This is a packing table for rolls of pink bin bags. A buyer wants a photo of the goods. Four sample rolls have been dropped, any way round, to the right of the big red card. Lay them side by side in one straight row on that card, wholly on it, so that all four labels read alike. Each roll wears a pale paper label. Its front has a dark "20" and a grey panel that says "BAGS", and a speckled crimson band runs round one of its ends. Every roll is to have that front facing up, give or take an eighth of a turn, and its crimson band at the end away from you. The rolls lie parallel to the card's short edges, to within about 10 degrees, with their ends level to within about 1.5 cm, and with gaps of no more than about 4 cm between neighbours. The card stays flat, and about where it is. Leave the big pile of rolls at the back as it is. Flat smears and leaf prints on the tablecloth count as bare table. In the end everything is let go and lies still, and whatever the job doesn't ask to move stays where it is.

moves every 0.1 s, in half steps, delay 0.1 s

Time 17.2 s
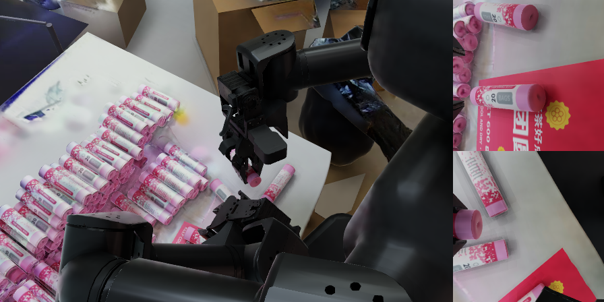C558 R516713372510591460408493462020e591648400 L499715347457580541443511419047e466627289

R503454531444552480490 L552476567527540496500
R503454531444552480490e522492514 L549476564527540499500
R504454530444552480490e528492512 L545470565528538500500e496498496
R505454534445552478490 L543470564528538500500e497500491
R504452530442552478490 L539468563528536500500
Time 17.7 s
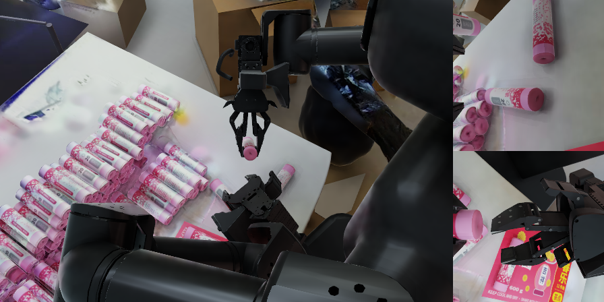C558 R515700378494557418400502509020e597648402 L513708364480566572419530450047e467625291

R505454528442550478490 L539466563530536499500
R508460526448544481490 L535464561530534499500
R507464524453540484490 L529466555527530502500
R506478514473526490490 L517476537518520502500e499504493
R506492506490510496490e518492507 L507486521510510502500e497506486
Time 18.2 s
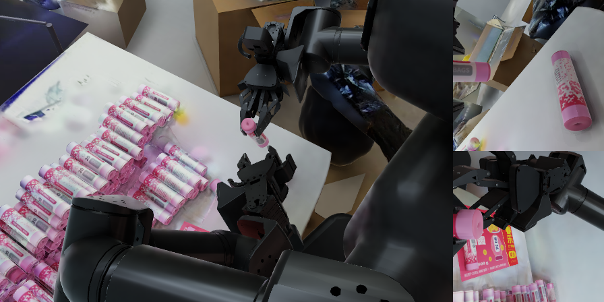C558 R516691383469524408411526536020e605649401 L522700377502548588410539481047e467624292

R501494501e506492509 L500496508
L501498504
hold
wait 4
L501496501497490497500
L506494503493480496500
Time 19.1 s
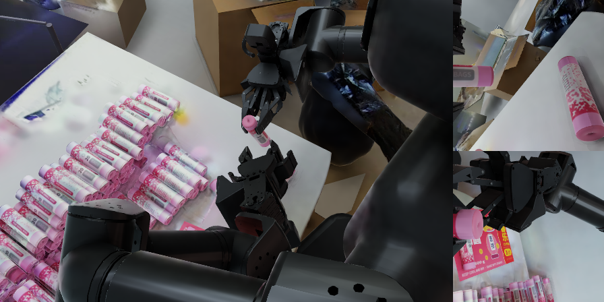C558 R516690383467521408412528538020e607648402 L522699379503546589409539483047e467626291

L514496514490476493500
L515502524490476493500
L507510535496486496500e523532506
L500518540e517532497
L491520534
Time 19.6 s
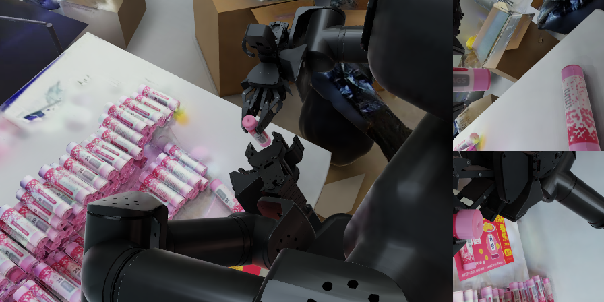C558 R516690383467521408412528538020e607648402 L524700384491552585415541466047e472631295

L494516528
Re501490510 L500510517
Re501490510 L500506508
L501502504500500500460e503514486
L503500503500500500460e502516482
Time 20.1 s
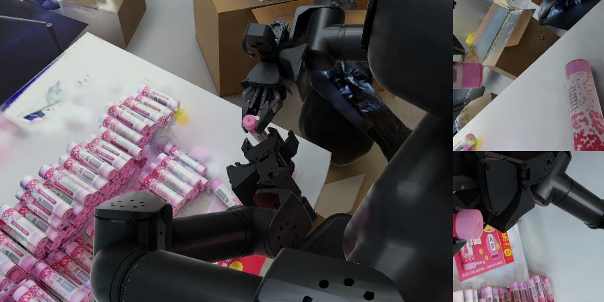C558 R516690384467522408412528538020e607647403 L523703389490551585415540466042e474634295

L499500501500500500464
L497500500500500500482
R501500499499500501530 L497500500500500500483
R501500499500500500530 L497500500500498500483
R507496516500500500525 Le502510487
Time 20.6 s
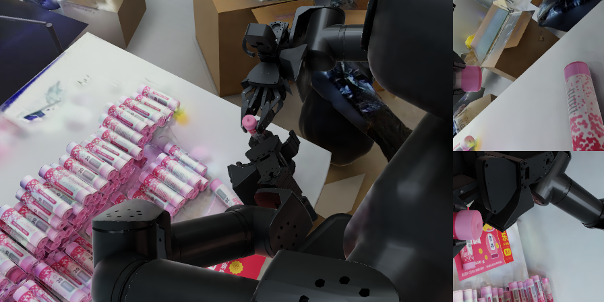C558 R516690383467521408412528538032e607647403 L523703389490551585415541466018e474635293

R512494533500500500508 Le502512484
R517492551503502500500 L494504489493498496490
R521492558e504478521 L487508479486498494490
R525512534517504497500 L469514452468494487490
R531538506533504493500 L455522429451490478490
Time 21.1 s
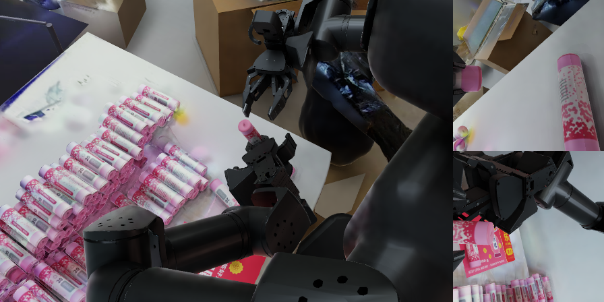C558 R520689392466523409412527539048e609644405 L521706385491560580418540460018e471634289

R538552479538504493491 L450516418445488473490
R546560472543504492491 L451512416445490470490
R550562468543502492493 L451510413444490468490
R548560467543502492500 L450510412444488468490e474462456
R548560467543504492500 L450510412444486466490e483472463
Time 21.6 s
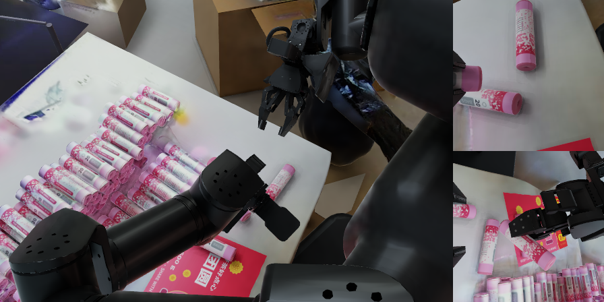C558 R529704389464560429416513553039e624637408 L508714358508594532435529430018e461620279

R548558467541502490500e551482492 L450510409441486463490
R544552468537502492500e540490489 L446508408441486463490
R534544469531502495500 L446508405441484460490
R524528479520500497500 L451510410447484463490
R514514483509500497500 L460510419452486468490
